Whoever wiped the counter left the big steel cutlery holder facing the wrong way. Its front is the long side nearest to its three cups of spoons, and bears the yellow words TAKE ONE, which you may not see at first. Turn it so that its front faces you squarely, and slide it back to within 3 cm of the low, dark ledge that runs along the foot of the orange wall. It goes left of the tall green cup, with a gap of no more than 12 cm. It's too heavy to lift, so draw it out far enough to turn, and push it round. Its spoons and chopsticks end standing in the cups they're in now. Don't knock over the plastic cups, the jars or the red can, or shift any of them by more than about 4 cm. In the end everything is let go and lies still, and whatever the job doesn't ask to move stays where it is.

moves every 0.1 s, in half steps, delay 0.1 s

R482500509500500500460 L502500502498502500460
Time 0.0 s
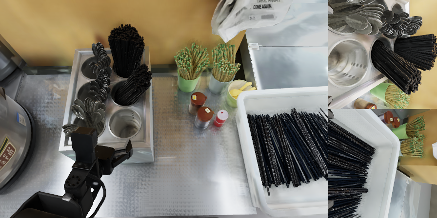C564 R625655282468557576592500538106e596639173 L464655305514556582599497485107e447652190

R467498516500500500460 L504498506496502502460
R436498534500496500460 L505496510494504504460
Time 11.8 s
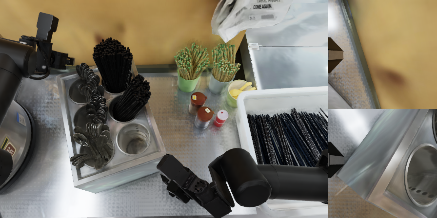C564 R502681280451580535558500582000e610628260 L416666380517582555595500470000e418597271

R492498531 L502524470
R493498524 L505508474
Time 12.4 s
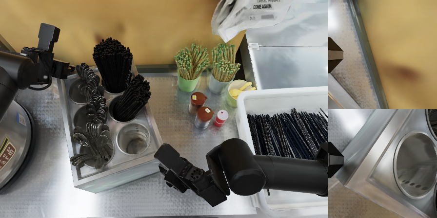C564 R500681286451580535558500582000e608627262 L417670373517582555595500470000e411600265

R503492518 L495510484
R505490522502500500500 L493514480498502500500
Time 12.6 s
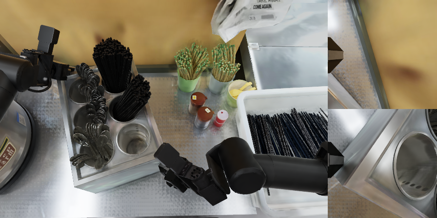C564 R500681286450580534557501582000e608626263 L417670373517582555595500470000e410600264

R510488527 L490516473496504500500
R512486531502502498500 L488520467492506500500
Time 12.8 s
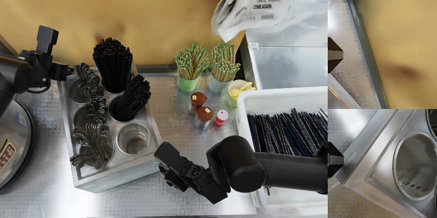C564 R500681286450581532556502583000e608626263 L416669372518581556595501469000e409600263

R514486535504502498500 L486522459490506503500
R516486537504500498500 L485522453488506503500
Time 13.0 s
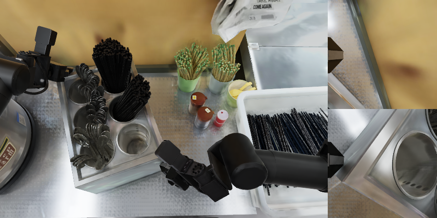C564 R501681287451582530555502584000e609625264 L416669371519581556594501467000e407600261

R516484539 L485522449486506503500
R516484543506502498500e506492504 L487522451484506503500
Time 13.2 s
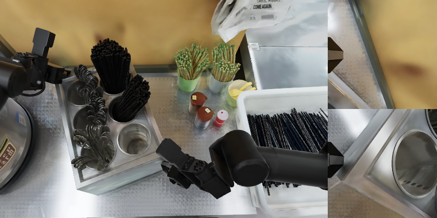C564 R502680287451582529553503584000e609623265 L414668368519582555594501465000e406599260

R514484543506502498500 L487522455484508503500
R512484543504504500500 L490520457486508503500
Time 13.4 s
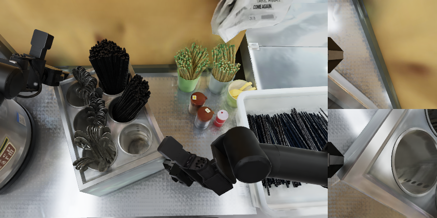C564 R504680289452583528552502585000e610623265 L413669366519583552593501463000e404598258

R512484543506504500500 L493518456488506503500
R515482545506502500500 L495516456486508501500
